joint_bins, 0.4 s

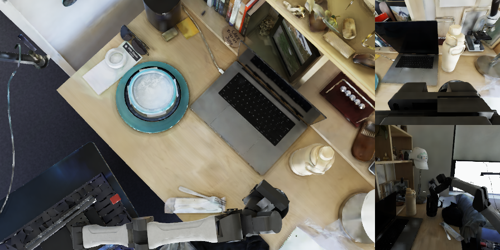R joints -30 143 151 -53 -35 -28, 556 -232 181, 78 20 -59, 22 -97 -4, 10. Camera 366 -99 1454, 10 13 -99, 80 -60 0

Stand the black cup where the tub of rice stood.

128 127 135 127 127 128 0
